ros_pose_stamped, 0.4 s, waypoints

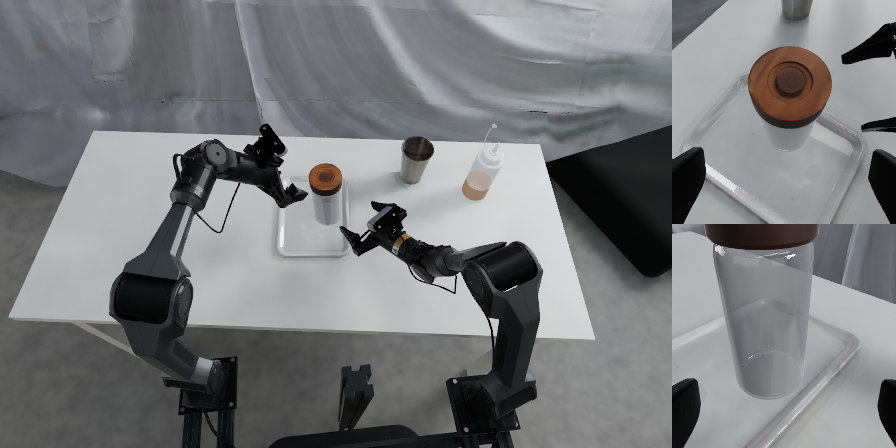R 392 -18 95, 66 68 -31, 72 -69 2, 100. L 399 147 235, 41 -54 -74, -80 -59 -1, 100. Camera -128 12 950, 50 3 -86, 7 -100 0
right_pose: {position: {x: 0.3924, y: -0.0176, z: 0.0951}, orientation: {x: -0.744, y: -0.321, z: -0.542, w: 0.223}}
right_gripper: {position: 0.0996}
left_pose: {position: {x: 0.3989, y: 0.1467, z: 0.2350}, orientation: {x: 0.831, y: -0.422, z: 0.325, w: 0.159}}
left_gripper: {position: 0.0996}

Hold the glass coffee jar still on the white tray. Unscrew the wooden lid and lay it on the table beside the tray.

right_pose: {position: {x: 0.3912, y: 0.0050, z: 0.0732}, orientation: {x: -0.731, y: -0.335, z: -0.539, w: 0.250}}
left_pose: {position: {x: 0.4163, y: 0.1263, z: 0.2271}, orientation: {x: 0.808, y: -0.457, z: 0.315, w: 0.195}}
